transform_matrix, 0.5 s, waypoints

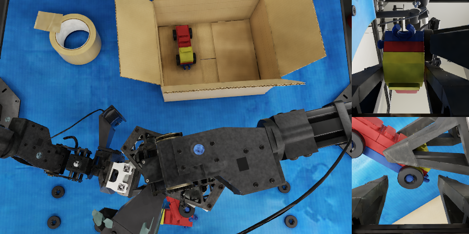R -119 9 188, -1 1 -100, 55 84 0, 49. L -149 17 153, -21 -98 -1, -1 -1 100, 31. Camera -135 11 681, 21 -2 -98, 1 -100 2
right matrix: -0.837 0.546 -0.012 -0.119 0.546 0.838 0.013 0.009 0.017 0.005 -1.000 0.188; gripper: 0.049
left matrix: 0.977 -0.006 -0.212 -0.149 -0.212 -0.012 -0.977 0.017 0.003 1.000 -0.013 0.153; gripper: 0.031

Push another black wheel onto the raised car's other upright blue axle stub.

right matrix: -0.992 0.123 0.016 -0.147 0.123 0.992 0.025 0.003 -0.013 0.027 -1.000 0.239; gripper: 0.050
left matrix: 0.976 0.079 -0.203 -0.149 -0.186 -0.183 -0.965 0.016 -0.114 0.980 -0.164 0.153; gripper: 0.020
